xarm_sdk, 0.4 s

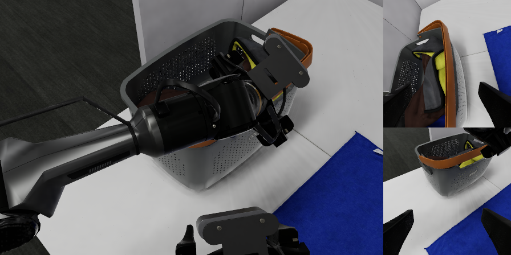R 318 119 262, 48 67 -57, 81 -58 0, 99. L 514 240 284, 69 27 -67, -5 -91 -41, 99. Camera 140 4 769, 41 43 -80, 72 -69 0
right.set_servo_cartesian([318.1, 118.8, 261.8, 179.7, -55.4, 54.6])
right.set_gripper_position(844)
left.set_servo_cartesian([513.8, 240.2, 283.6, -148.5, -37.7, -23.4])
left.set_gripper_position(846)

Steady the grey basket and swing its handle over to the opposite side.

finish()
